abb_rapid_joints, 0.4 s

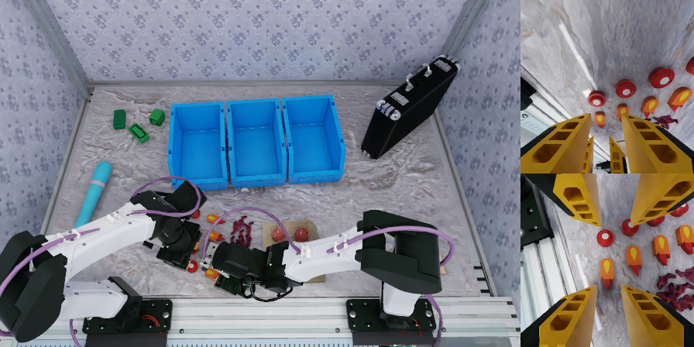R joints 79 100 49 -3 6 7, 95 87 37, 21 54 -81, 94 -35 1, 32. L joints -39 72 38 -52 7 -108, 137 170 52, -3 -14 -99, 94 -35 2, 38. Camera -164 -2 934, 52 0 -86, -1 -100 0
T_ROB_R: MoveAbsJ [78.9,100.0,48.5,-3.0,6.2,6.9], vmax, fine, tool0;
T_ROB_R: g_MoveTo 31.5;
T_ROB_L: MoveAbsJ [-39.4,72.1,37.9,-51.8,6.9,-108.2], vmax, fine, tool0;
T_ROB_L: g_MoveTo 37.6;

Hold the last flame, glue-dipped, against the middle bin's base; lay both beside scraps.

T_ROB_R: MoveAbsJ [81.2,80.0,43.9,-16.9,7.6,8.9], vmax, fine, tool0;
T_ROB_R: g_MoveTo 31.9;
T_ROB_L: MoveAbsJ [-26.3,66.0,45.6,-69.2,7.2,-94.7], vmax, fine, tool0;
T_ROB_L: g_MoveTo 37.2;
